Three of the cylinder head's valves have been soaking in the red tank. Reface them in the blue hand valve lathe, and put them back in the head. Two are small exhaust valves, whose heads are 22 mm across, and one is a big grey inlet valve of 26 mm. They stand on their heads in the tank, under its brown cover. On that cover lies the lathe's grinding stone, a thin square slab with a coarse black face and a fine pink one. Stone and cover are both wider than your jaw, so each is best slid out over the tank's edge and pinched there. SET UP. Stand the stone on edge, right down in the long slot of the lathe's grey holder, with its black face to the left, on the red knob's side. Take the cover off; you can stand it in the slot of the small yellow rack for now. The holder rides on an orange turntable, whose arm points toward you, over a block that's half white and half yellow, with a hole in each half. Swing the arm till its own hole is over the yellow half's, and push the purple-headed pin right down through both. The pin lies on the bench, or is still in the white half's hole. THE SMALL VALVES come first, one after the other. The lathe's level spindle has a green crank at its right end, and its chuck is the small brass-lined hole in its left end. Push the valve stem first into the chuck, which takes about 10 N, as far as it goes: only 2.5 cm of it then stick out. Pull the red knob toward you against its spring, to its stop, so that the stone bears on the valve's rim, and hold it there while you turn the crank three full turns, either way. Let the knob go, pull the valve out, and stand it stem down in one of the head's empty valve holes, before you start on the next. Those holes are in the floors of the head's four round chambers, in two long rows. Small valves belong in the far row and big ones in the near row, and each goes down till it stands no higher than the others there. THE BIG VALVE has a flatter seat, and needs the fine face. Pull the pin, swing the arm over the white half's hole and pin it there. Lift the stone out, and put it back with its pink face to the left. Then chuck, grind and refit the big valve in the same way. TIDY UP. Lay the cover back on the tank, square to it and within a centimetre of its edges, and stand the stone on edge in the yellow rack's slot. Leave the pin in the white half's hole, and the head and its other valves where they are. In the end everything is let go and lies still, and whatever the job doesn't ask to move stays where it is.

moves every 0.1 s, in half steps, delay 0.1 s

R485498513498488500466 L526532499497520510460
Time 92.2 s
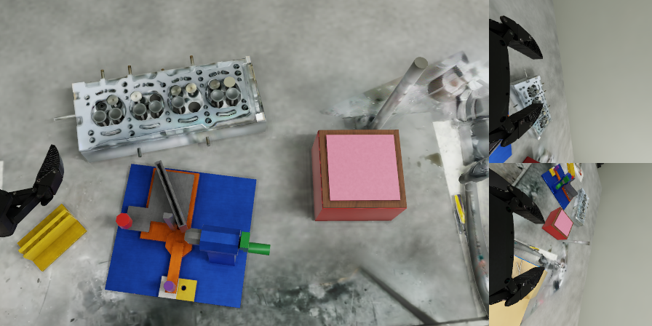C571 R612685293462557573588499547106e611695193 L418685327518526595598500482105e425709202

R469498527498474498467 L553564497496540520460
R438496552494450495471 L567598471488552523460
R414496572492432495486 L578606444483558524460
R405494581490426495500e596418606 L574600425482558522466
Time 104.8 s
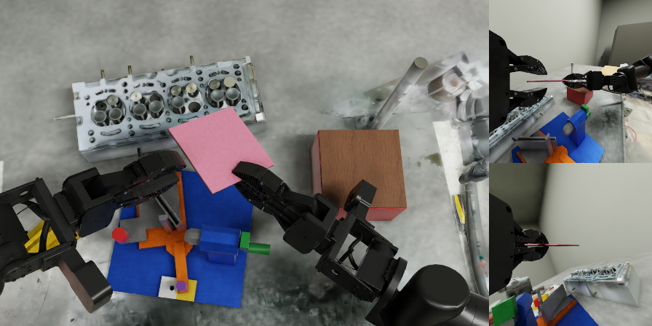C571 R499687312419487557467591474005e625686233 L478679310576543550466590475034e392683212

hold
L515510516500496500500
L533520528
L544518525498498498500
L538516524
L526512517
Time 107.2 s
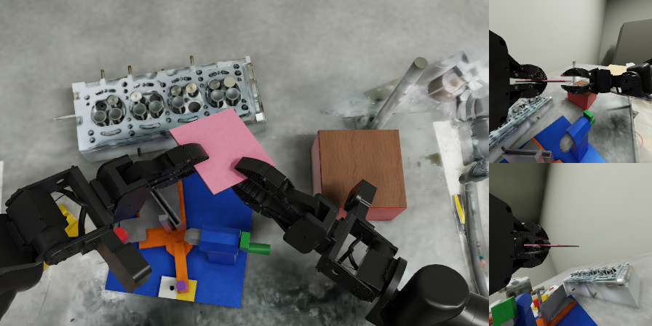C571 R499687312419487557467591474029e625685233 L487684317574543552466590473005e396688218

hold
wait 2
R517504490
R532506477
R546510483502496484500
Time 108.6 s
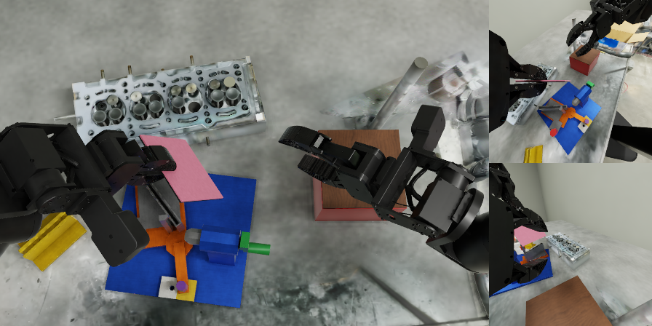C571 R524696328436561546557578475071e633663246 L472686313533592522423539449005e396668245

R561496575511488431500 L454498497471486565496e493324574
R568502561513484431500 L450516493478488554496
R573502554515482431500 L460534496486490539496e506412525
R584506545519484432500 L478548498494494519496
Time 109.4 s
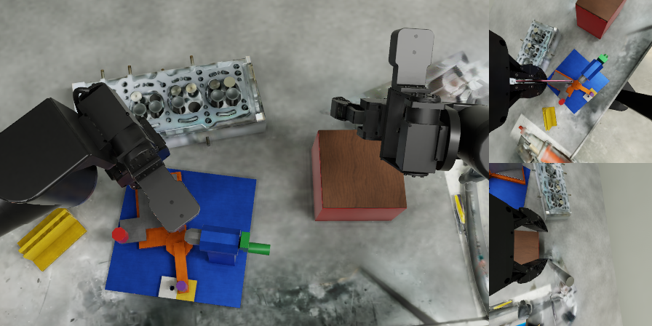C571 R554700346497582557600502501071e623661264 L464698312496600506421500439005e398647257

R510502503e504486500 L494500501
Re504488500
hold
hold
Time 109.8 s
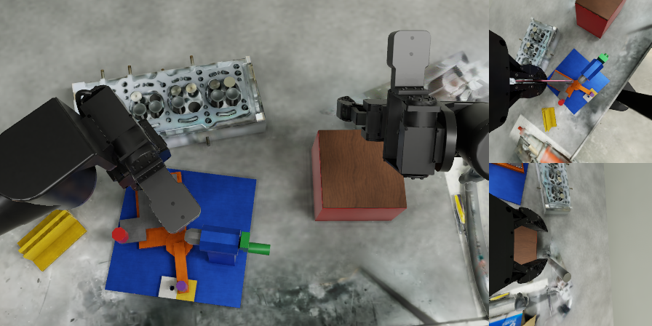C571 R555700347499582557600500501071e624659265 L464698312495600506421500439005e397644257

hold
R500512500 L494506499
R500526502 L490512499504500502496
R502554502 L492516497
R502576502 L496520496e496478496
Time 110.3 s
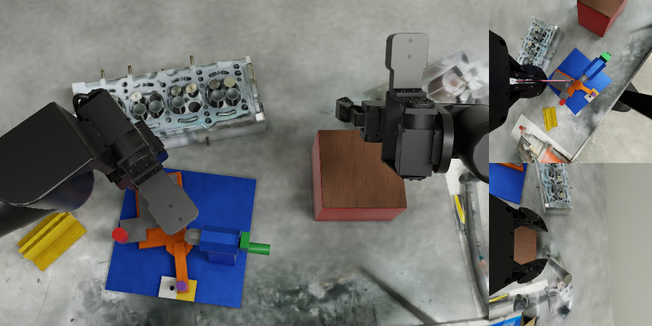C571 R555705348499581558600500501071e624661264 L462700312494599508421500439005e396643256

R502586500 L498518500e498472498
R500586500 L496510502
R498562500 L504510498
R498538496 L507512495
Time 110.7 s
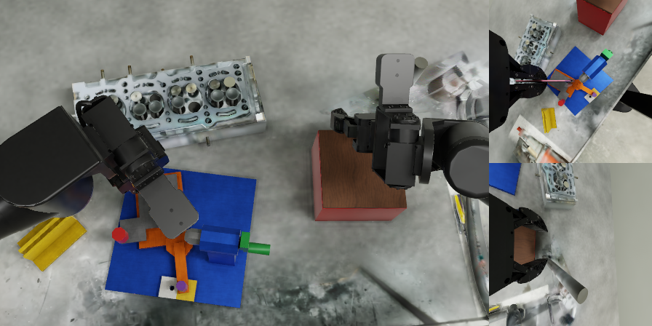C571 R555720348499582557600500501071e623665262 L462703312494599509421500439005e396641256

R500514500 L502514498496500498496
R500508498 L498514504492500495496e502484502
R499504486 L493514509490500495496e502482502
R499502472e513488487 L493512509492500495496
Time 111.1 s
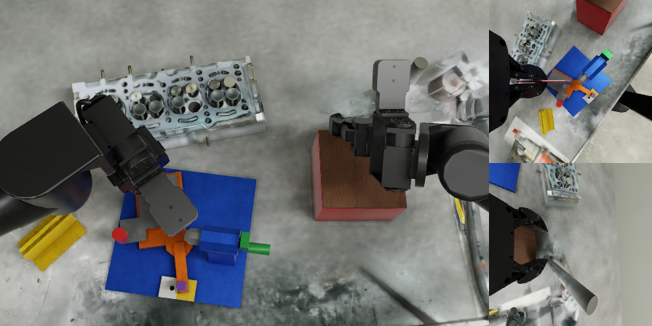C571 R555721347499582557600500501071e624665261 L462705312497600504421500439005e396640256

R500502464e518486486 L495508506
R500504462
R500504462
R500506462 Le502484502
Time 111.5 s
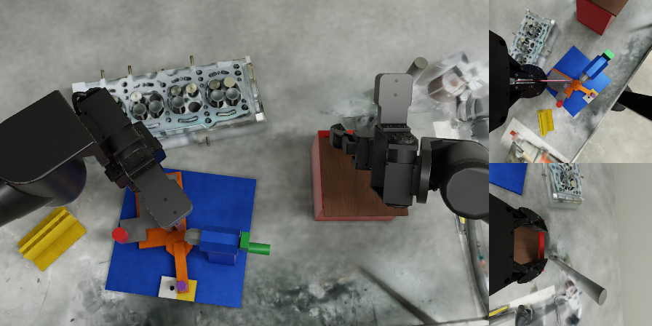C571 R555721341499582558600500501071e626664259 L462706313498600503421500439005e396639256

R500506476 Le502484502
R499506488
R497480492506500503500
R493456491512502505500
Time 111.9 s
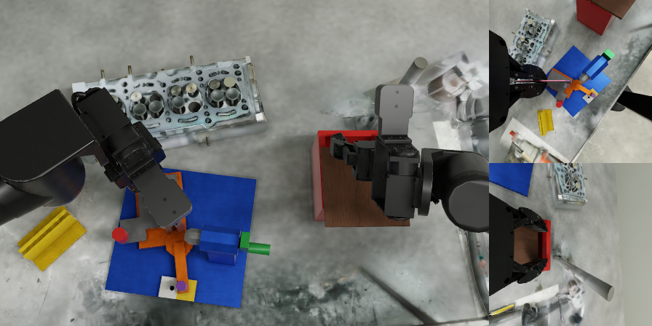C571 R555720337499581558600501501071e629663254 L462706313498600503421500439005e396638256

R482454464536508522465
R470468435556514538465
R465498390550508543473
R466510380542504544490 Le502484500
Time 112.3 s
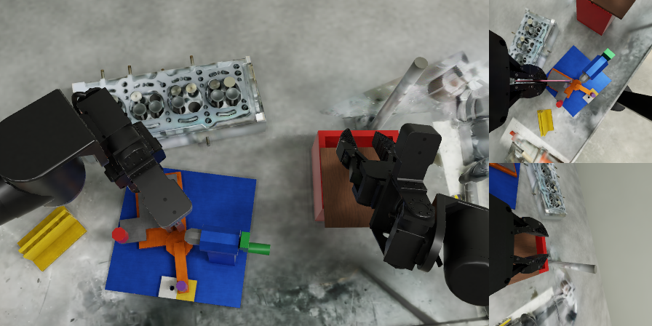C571 R551708330489551585597524498039e635662242 L462706313498600503421500439005e396637256

R477514373527500549500 Le502482500
R480520363515492554500
R497526367503488555500
R507530376496486556500e512488439
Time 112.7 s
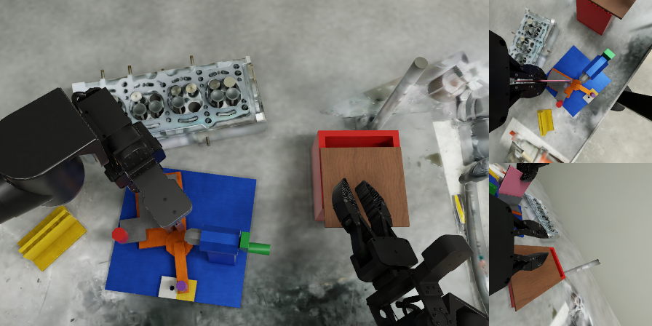C571 R546706306469526592579560509037e637665229 L462706313498600503421500439005e396636256

R522538406494492560500e503502446
R533548431489500565500
R542550460489506569500
R549552477488510575500
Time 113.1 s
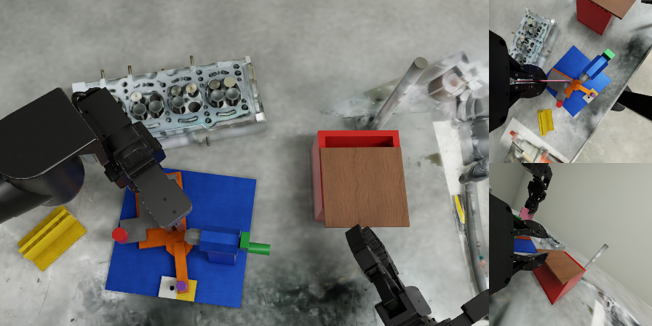C571 R551713292457514589546588509037e638664221 L462706313498600503421500439005e396635256

R549544489490512575500 Le502486500
R551538491490514575500 Le502484500
R547526497492514561500
R540512500495514548500
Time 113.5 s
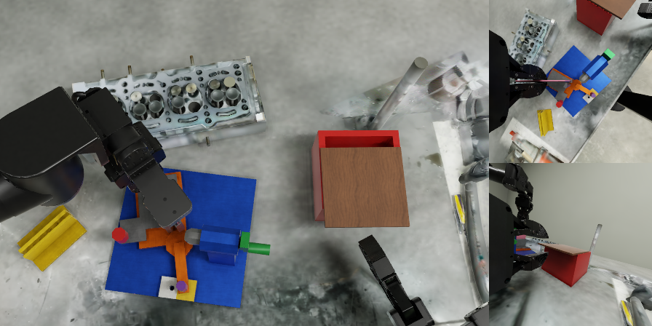C571 R557721290459504591510600500037e638664221 L462706313498600503421500439005e397634256

R522502502500508522500
R506500503
hold
hold
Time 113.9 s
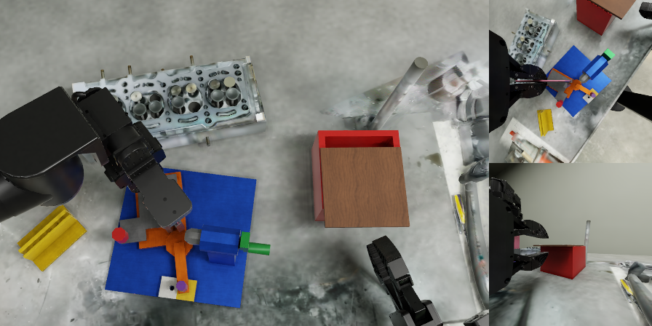C571 R560721291462500592500600500037e638664221 L462706313498600503421500439005e397634256

hold
hold
R492502523 L500516500
R481502546 L500530500
R480494554 L500536500
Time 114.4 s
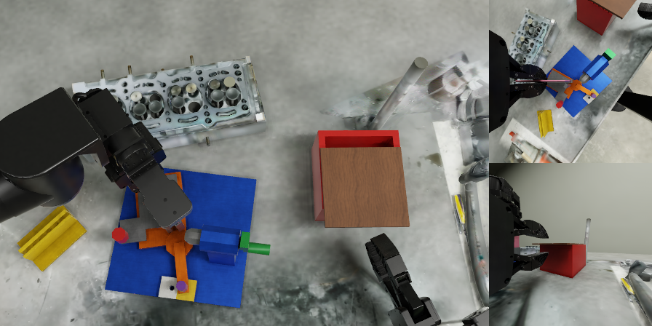C571 R558723295462502592501600499037e638665222 L462709313498600503421500439005e397634256

R483492549 L500532500
R488494535 L500524500
R492494523 L500518500
R495498510 L500510500
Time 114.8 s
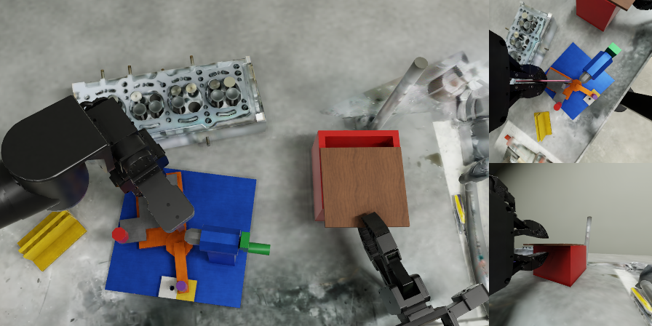C571 R556722302462501592501600499037e637668223 L462714313498600503421500439005e397636257

R498498504 L500504500
R500498502500498500463 L500502502500500500526
R498498502500498500463 L500502500500500500526
R500498502502500500475 L500502500500500500521
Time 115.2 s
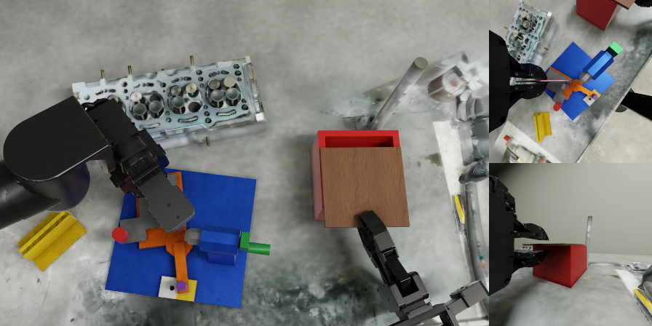C571 R555722302461501592500600499006e637668223 L462714313498600503421500439022e397636257

R500498502502500500494 L500502500500500500508
hold
hold
hold
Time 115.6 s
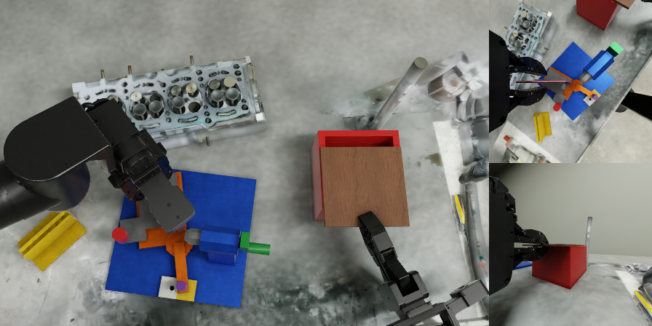C571 R555722303461500592500600500005e637668223 L462714313498600503421500439030e397636257

hold
L500476500
L500454498
L502438502
L502438502
L502462502
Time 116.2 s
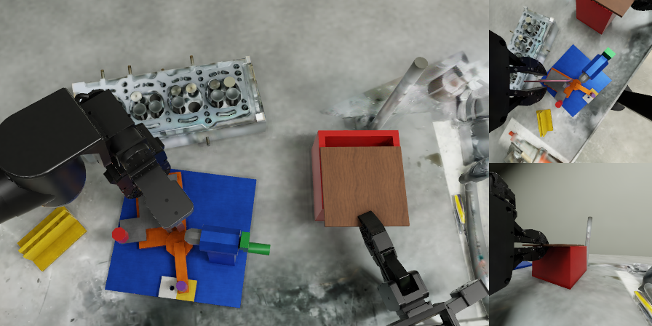C571 R555722303461500592500600500005e637668223 L462705312498600502421499439030e397633257

L500486502
hold
hold
R503478494 L509468495510502485508
R503454490 L517440494519504470508
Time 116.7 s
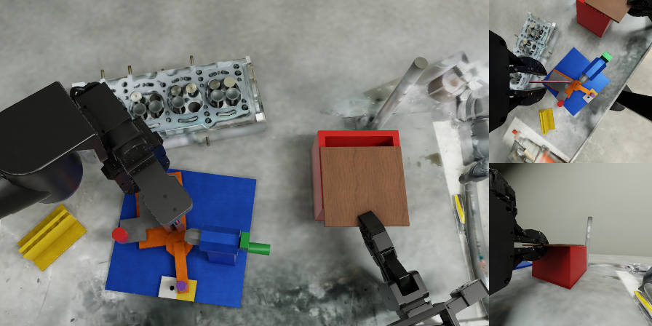C571 R556721302461500592501600500005e637667223 L463702312502600505421504439032e394632252

R481436488507496511496 L526410497531504455506
R461426488516490520496 L535398493536506443500
R416438499517478530496 L544394498534508441500
R378454510516466538496 L550398503532508441500
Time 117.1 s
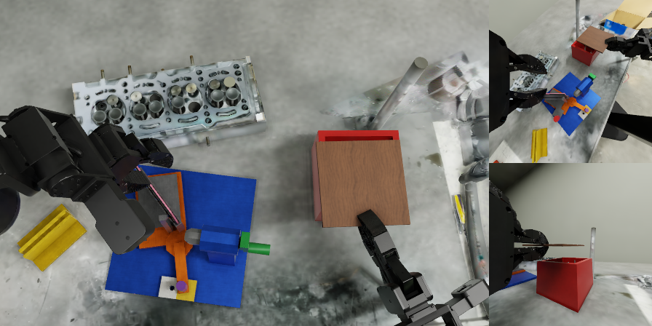C571 R546708300454487588487599508005e637666225 L471682312540588526429548449037e385634237

R373448523498464536496 L559416498535512451500
R378442530481462528496 L561434490540514464500
R380416530476462538496e484528522 L539468488524510482500
R384406530473462546496e472546521 L507496491
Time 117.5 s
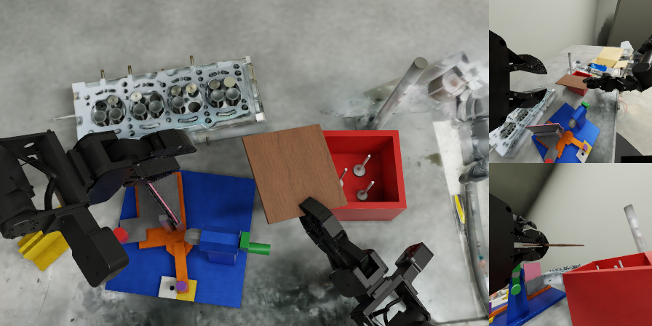C571 R520699304435483574462592488005e633675228 L483668311564565540442576469037e381636227

R406406531479470546496 L498500500
R427416531486476543496
R460454518494488523496
R489482509501498506496
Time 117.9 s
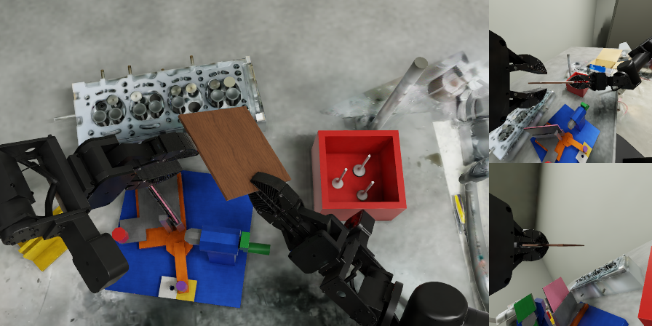C571 R504683309429472564443576469005e627683232 L482668311564565540442576469037e381636226

hold
hold
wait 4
L517516510
L532532521498498500500
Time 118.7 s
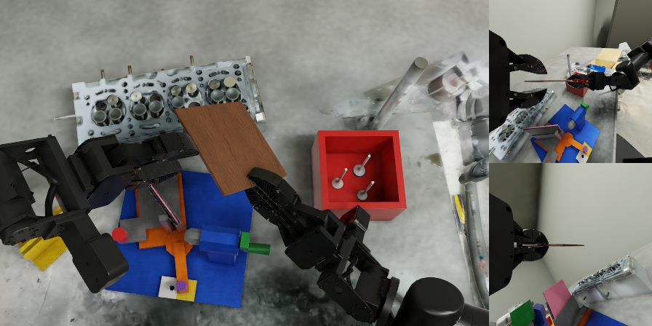C571 R504684309429472565443576469005e627684233 L483669312564565541443576470037e381637228

L536538520
L532534517
L521526512
L514518505
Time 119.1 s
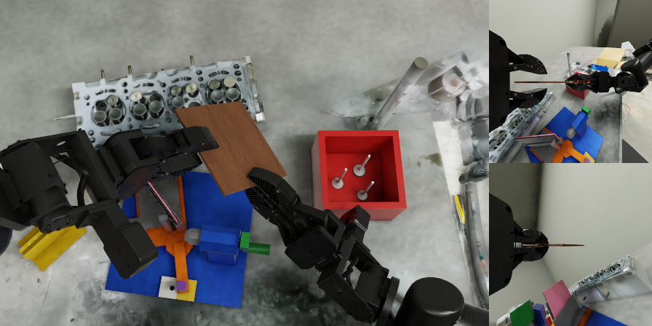C571 R504684309429472565443576469005e627684233 L490675316564565540443576469037e383637234

L506508503
L502504500
L500504502500500500463
L502504502500500500463
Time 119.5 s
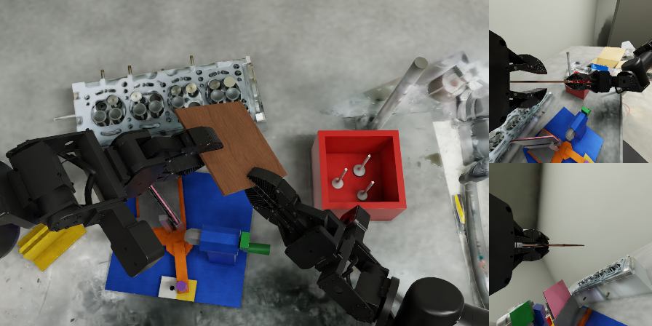C571 R504684309429472565443576469005e627684233 L490676316564565540443576469027e384637235

L500504500498500502473
L502502498498500502493
hold
hold
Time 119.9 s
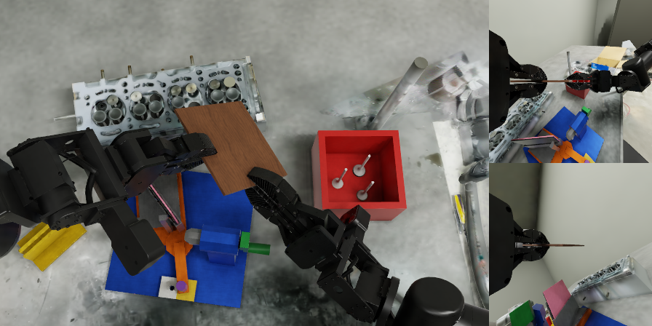C571 R504684310429472565443576469005e627684233 L490676317564566540442575468005e384637235

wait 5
R500500498500500500526
R500500500500500500526
R500500500498500500521
R502500500498500500508 L498500502
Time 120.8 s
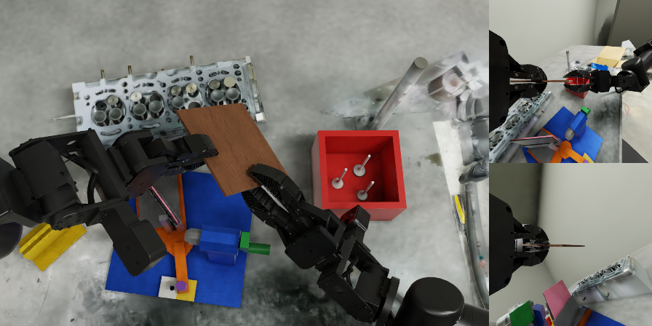C571 R504683309429473564443576469028e627684233 L491676316564566540442575468005e384637236

L498500502
L498498502
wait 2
R518508484
R533514469
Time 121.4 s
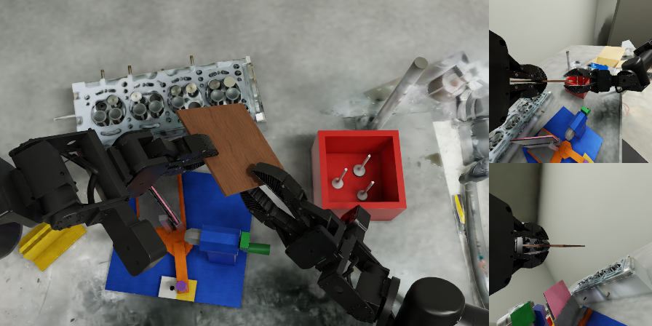C571 R506683309429472565442576469029e629680233 L491676316564566540442575468005e384637236

R540530480506488481540
R543538496512476461540
R545540533520468444537 L480496496494488499496
R537540550521460436518 L463490492488478501496
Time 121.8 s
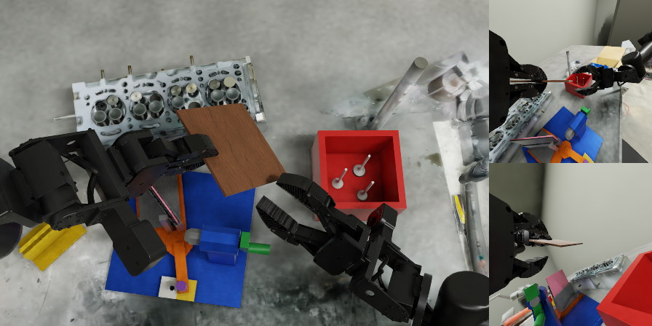C571 R513692306414488550468589466068e635668234 L489676316562567541443574464005e383637233

R542532563525462432508 L429478483478460502496
R546526561529464433500 L404470476470444503496
R551522553531468431500e491498533 L392466473467436505496
R553518550531472431500e486506535 L392466471467436505496
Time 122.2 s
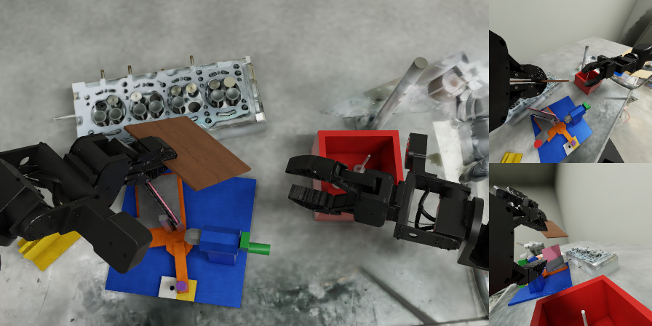C571 R522701315408531524527595482075e636660241 L470673312544578544462561430005e381635225

R556510540535478433500 L394476471468438503496
R561508534537482433500 L396486473468438503496
R566506521539484432500 L396506473467438505496
R567504515541484430500 L400520474467440505496e504500521
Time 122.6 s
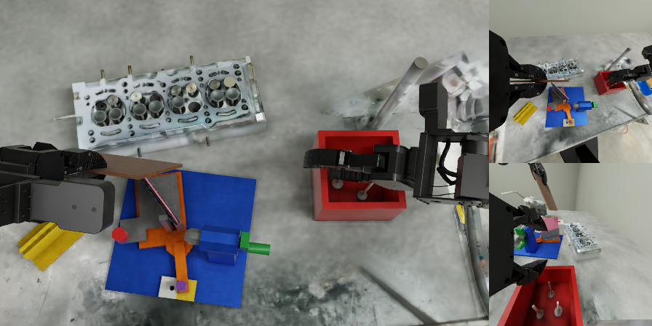C571 R535706321431568525572569510075e635657246 L446671305521590538501539408005e380632223

R567504511541486430500 L402542474468442503496e504508521
R565504509539486432500 L406558474468442501496
R556506504532486441500 L406572472466442503496
R544506504529486451500 L406580472466444503496
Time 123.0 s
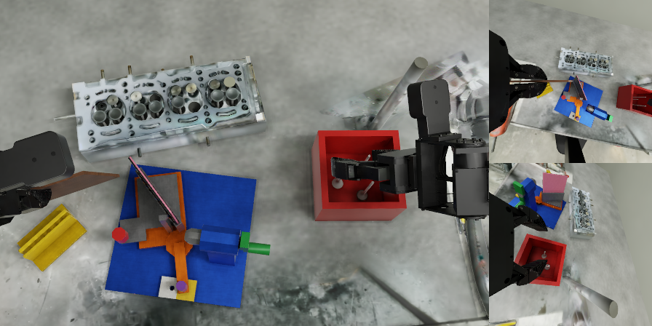C571 R551708323468585542593520530075e635654248 L425681300506597522541517410005e381632225

R528504503520492466500 L406582472466444503496
R514502497510494481500e493516507 L404582472466442503496
R504502500505496490500e496512504 L438564482478460504496
R498502500 L457548490487472505496e513448513
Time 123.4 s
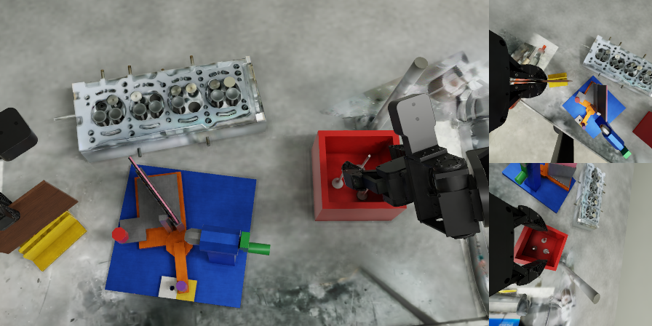C571 R555709324482585549594500535075e634655249 L410697295502600502566500425005e382629228

L473528493493484505496e507472509
L488506497498494502496
hold
hold
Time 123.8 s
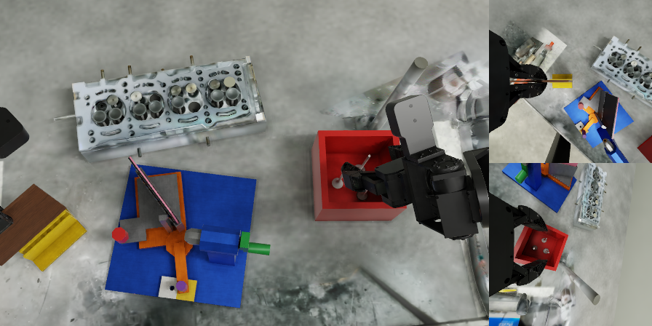C571 R555709324482585549593499536075e634656249 L407700294500600499571499430005e383625229

hold
R507512495500516500460 L500514500
R513524489502530502460 L500530500
R514538477498532502460 L502534498
R517540476496534500473 L502528498
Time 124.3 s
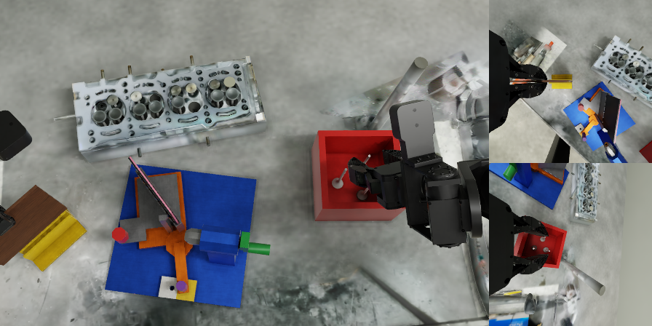C571 R557712323490584553598500518037e634657248 L407704294500600500572500430005e383626229

R514540477498534500485 L502522500
R510538477498532500493 L500520498
R506544479496522502500 L500518498e502490500
R501548486498514502500 L500518500e504486502
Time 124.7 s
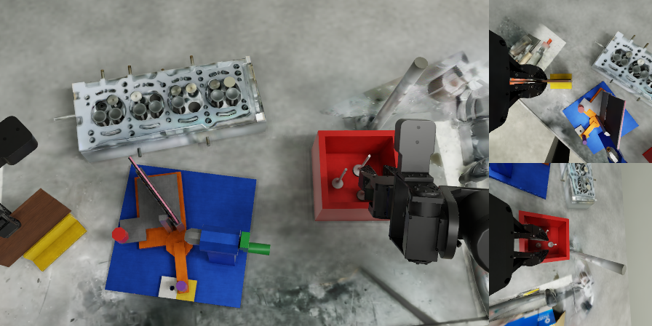C571 R560719320502584554600500496023e634661246 L407709294500600500572500430005e383628230

R501552490498506500500 L498508500
R499554492
R502534496498502500478
R502514496498502500478
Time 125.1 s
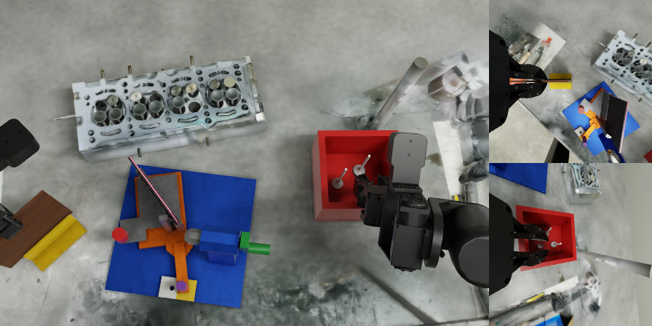C571 R560728319504584554600500493014e633665245 L407710294500600500572499430005e383626230

R500504498498500500486
R502504498
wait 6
R500484498 L500512500
R500466498 L500526500
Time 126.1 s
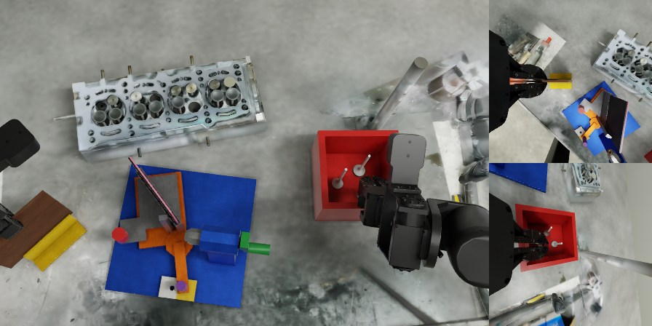C571 R560728318504585552600500492005e633664245 L407711294500600500572500430005e383627230

R500424504 L500528498
R499394508 L500520500
R499380514508500501497 L500516500
R497380512508498503497 L500514500e502490502
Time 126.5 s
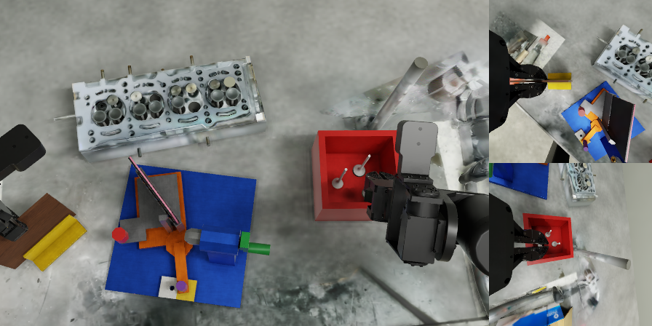C571 R560711318504586551600500492005e634660247 L407715294500600499571500430005e383627231

R447412527514488524497 L500508500e504484500
R401442544522480542497
R382464538521476550497 L498502500500500500526
R376468532521476554497 L498502498500500502526
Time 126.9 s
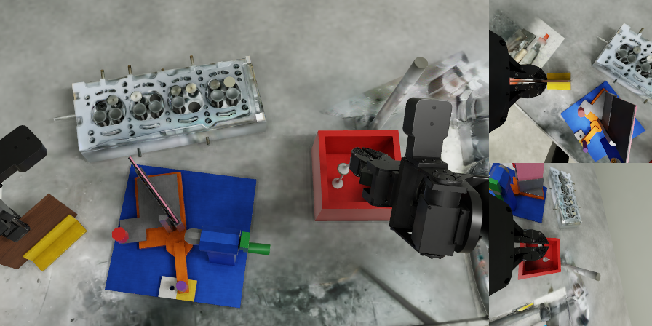C571 R542697324474576560596527508005e634659247 L407716294500600499572499430008e384626231

R378460512523474555497 L498484498500500502521
R380452496525474555497 L500464498500500500508
R387444466527472553497 L500430504e507458489
R395440443529472551497 L500406502e511444487
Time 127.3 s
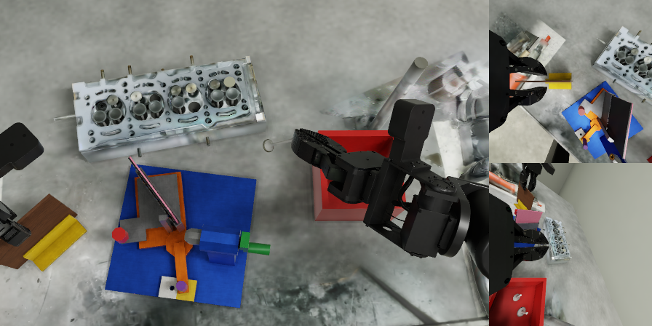C571 R517686325436544563574558534005e633665244 L407709294500600499572499430030e383625228

R404446418538466542497 L498424522517516488513
R409456404546462539497 L498456536533532475513
R417488403551458529497 L538490522547536469510
R425514410554456522497e457590467 L579500518560536466500
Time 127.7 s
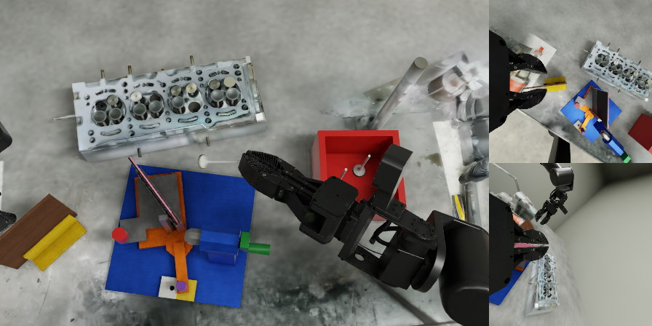C571 R497675307412502548541554573005e630675239 L408698300515597520558508419042e382635213

R444534438545462513497e454578479 L616502504566538464500
R460540460536470506496 L625502493570534469500e570694364
R480522484520486502496 L622498482571528473500e598638349
R494504501 L613498475571526477500
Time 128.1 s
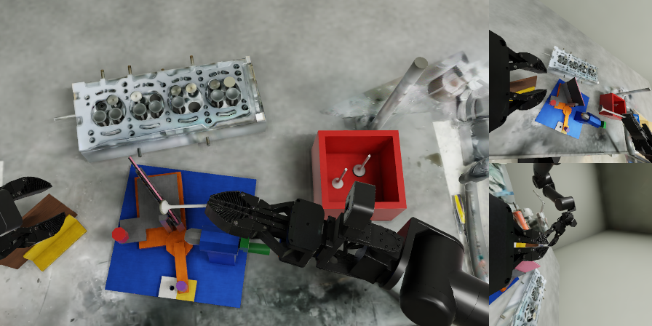C571 R488682296404487526520534592005e624686236 L433697301544570557541541418042e392674187

R500494502 L611498473568526479500
R500494502 L607496475568524479500
R500494502 L566502481542514484500e553514449
R500494500 L562498484544516486500e528508481
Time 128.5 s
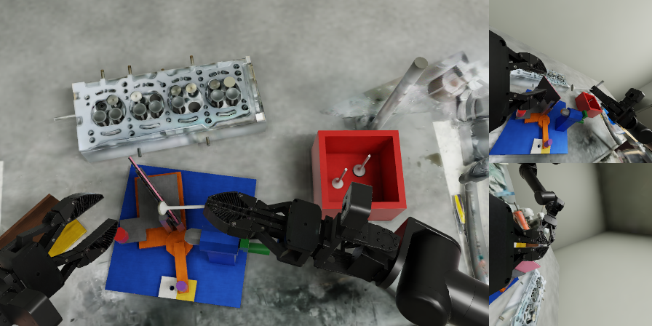C571 R488681296404486526520534592005e623687236 L452695298561534572536569437042e410687169

R500496500 L576482488564524488500
L567490489556522488500
L548490499543518490500
L524492502523510494500e499520530
